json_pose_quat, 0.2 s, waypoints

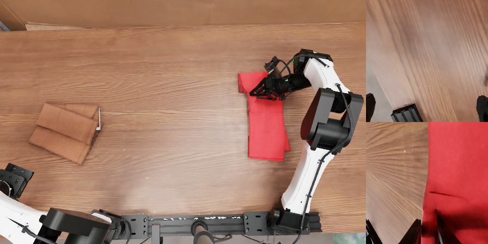R 432 -225 49, 3 74 -67, 0 -67 -74, 12. L 97 489 169, 6 16 -99, 93 -36 0, 90. Camera 35 36 906, 33 0 -94, -2 -100 0
{"right": {"position": [0.432, -0.225, 0.049], "rotation": [0.404, -0.915, 0.006, -0.011], "gripper": 0.012}, "left": {"position": [0.097, 0.489, 0.169], "rotation": [0.047, -0.823, -0.562, -0.071], "gripper": 0.090}}

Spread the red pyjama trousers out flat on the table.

{"right": {"position": [0.430, -0.230, 0.039], "rotation": [0.422, -0.906, 0.002, -0.023], "gripper": 0.000}}
